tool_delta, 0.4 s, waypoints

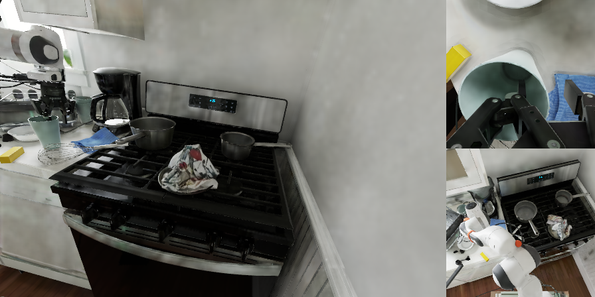R -674 310 740, -6 99 -11, 45 12 89, 48. Camera 412, 5 43 90, 99 -12 0

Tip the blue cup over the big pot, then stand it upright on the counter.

R497498499499500500501
